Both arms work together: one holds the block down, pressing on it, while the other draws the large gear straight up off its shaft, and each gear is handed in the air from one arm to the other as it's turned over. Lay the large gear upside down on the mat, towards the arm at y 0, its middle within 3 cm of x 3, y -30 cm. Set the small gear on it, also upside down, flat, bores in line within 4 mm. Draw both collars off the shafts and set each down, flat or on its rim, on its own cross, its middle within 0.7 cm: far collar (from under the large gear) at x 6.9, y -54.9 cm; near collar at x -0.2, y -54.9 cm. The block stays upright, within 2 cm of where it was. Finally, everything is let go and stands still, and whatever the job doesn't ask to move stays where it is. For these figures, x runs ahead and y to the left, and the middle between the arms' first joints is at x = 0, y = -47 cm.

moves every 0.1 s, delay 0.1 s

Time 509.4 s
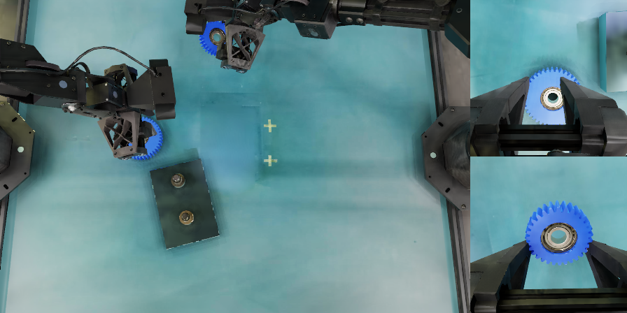C577 R499687351460589520512484598054 L468687309538592508516502401032

R502485466511488518490 L517484489503505476531
R502485466510489518490 L517483489503505476518
R503486466510488517490 L517482488503506476500
R503486466510489518490 L516483488503506476500
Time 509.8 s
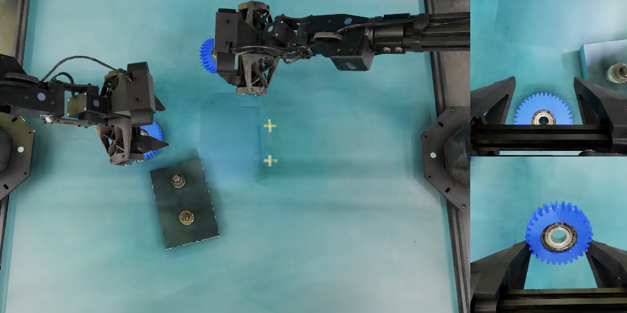C577 R499681339438575523502472596054 L473683306563577508512501401062

R504487466510489518490 L516483487502505477500
R503487466509489518490 L516482488502504476500
R503487465509488518490 L515484488502504477500
R504488464509488518490 L515484488502505476500
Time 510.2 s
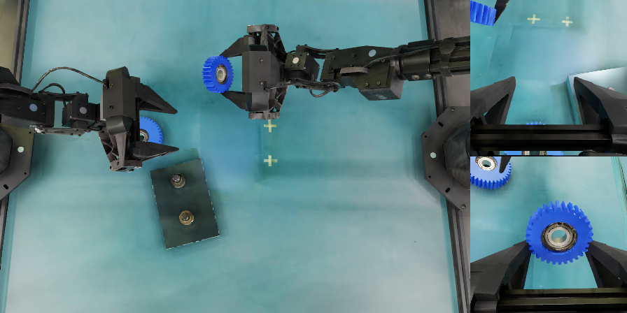C577 R499675328420556522497460591054 L479677303583556506508500400062

R504488464509488518490 L515485488502505477500
R504488465509489518490 L514485488502504477500
R505489465508489518490 L514484486501504477500
R505489466507490518490 L513485487501504477500
